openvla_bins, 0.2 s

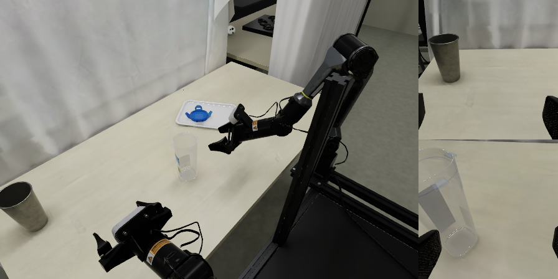R 29 -6 878, -85 18 49, 32 -54 77, 98. L -194 179 572, -74 -24 63, 65 -46 60, 99. Camera 715, 0 -75 -67

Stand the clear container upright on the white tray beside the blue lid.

120 141 103 143 106 131 252 128 128 128 128 128 128 255
